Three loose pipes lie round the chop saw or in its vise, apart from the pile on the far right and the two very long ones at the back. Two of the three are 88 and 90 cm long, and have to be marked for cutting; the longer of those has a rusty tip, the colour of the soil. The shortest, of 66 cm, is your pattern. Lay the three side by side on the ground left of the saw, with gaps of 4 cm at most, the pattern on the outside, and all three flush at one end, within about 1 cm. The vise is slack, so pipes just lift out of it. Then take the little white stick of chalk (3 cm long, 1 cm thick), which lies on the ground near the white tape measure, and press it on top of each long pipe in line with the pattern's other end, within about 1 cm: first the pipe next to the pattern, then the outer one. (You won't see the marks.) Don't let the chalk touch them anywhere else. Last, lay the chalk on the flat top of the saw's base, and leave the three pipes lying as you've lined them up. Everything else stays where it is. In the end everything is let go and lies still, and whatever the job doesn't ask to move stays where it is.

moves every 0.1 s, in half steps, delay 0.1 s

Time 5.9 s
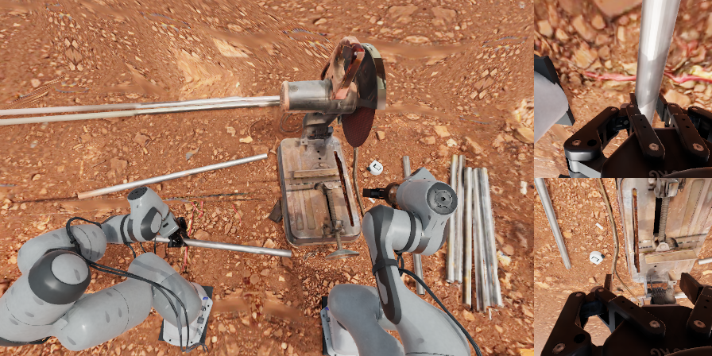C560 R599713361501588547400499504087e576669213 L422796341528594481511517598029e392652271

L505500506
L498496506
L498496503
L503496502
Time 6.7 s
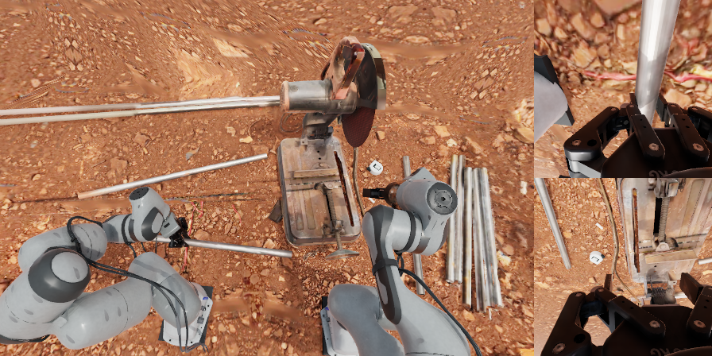C560 R599713361501588547400499504087e576669213 L423797342528594481511517598029e391652271

R504506501 L473494513503502500490
R509510501497500500500 L447488526
R512512504 L437486526503502500490
R529528508493500500500 L451488531504494498490
R543544511487502501500 L461488541507486497490
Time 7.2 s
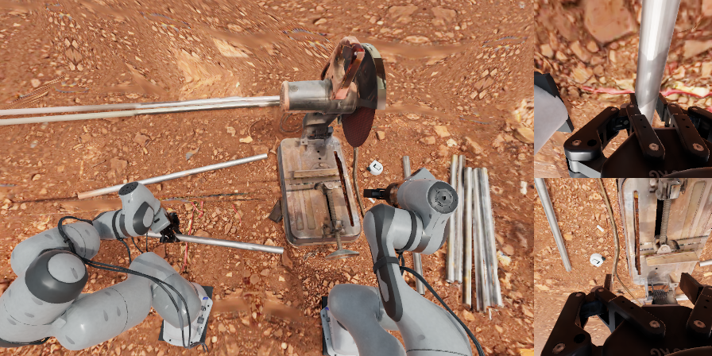C560 R601715361501589545400499504087e576667215 L413794347528594482511515598029e390653271

R553554516484502501500 L456486552507482500490
R549548518486502500491 L471488548504480501490
R548548512486502500491 L492490546504478501490e487504511
R549548511486500500493 L500492544504476501490e491504513
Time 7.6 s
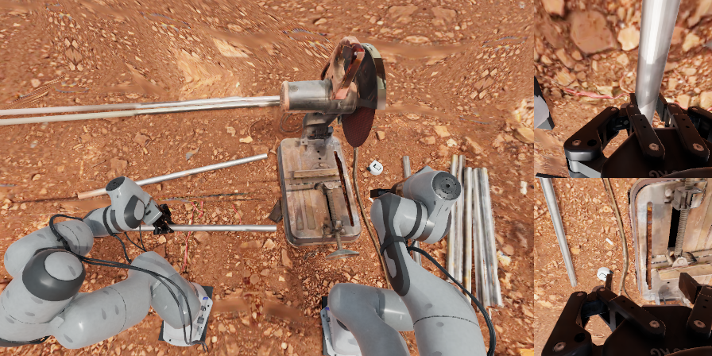C560 R611726364501594535400499506081e578658225 L406792357530595491497511599029e388654271

R550550513487500501491 L498494548506478502490
R548550515487502501491 L499498549504478501490
R550550513486502500493 L502502548504478501490
R550548513486502500491 L503512547503480502490
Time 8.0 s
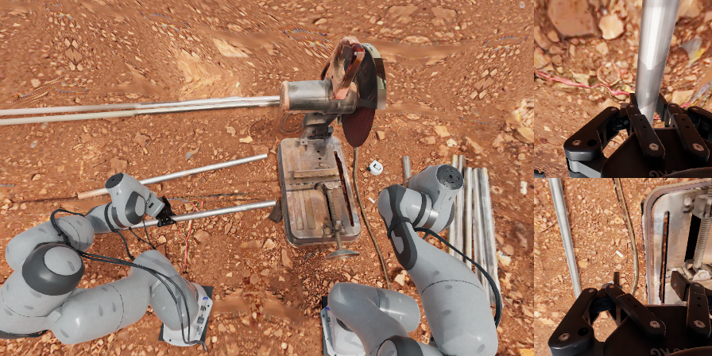C560 R621737366501597525400499507069e581650239 L407790366532595499480508598029e387654275

R551548514486502502491 L505520545505482503490
R550550513487500501493 L509524543505482503490
R550550513487500501500 L510520544505482503490
R547550514487502501500 L510518541505482503490
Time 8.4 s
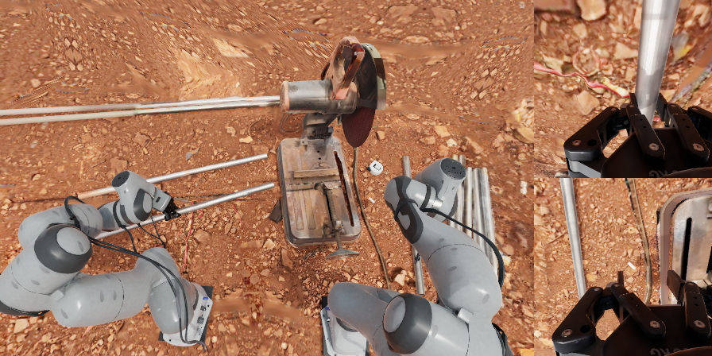C560 R631748368501599514400500509059e585644255 L410794375530595505467505594029e387653286

R548548515487502501500 L511518543505484503490
R547548517489500502500 L507520532505490503490
R546550515489500502500 L502520521504494505490
R548550515489502502500 L495520514504494505490
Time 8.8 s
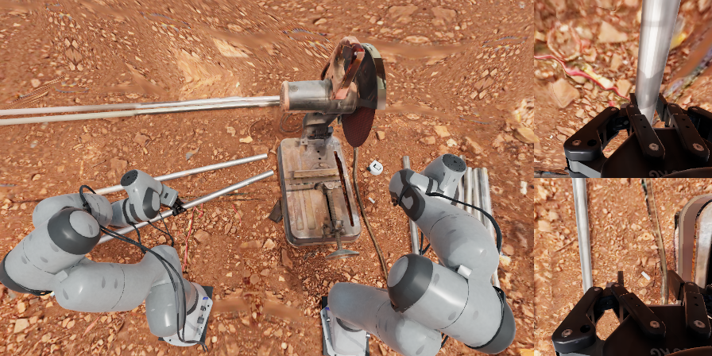C560 R641759370500600505400500510059e589642272 L413798382529595510458503591029e388653296

R547550517487502501500 L497518515504494505490e497506525
R546550515486502502500 L500516514e494508523
R545552513486502502500 L498514516503496502490
R547550514486500502500 L496512517
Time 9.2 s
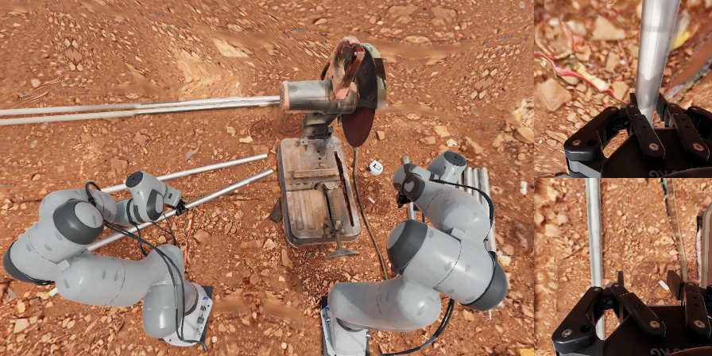C560 R650770372500600495401500511059e593644290 L414801384527596511455502589029e387655301

R547550514486500502500 L498510513
R547548514486502502500 L498508513503498502490
R550548513486502502500 L495506511503496502490
R550546513485502504500 L495504511
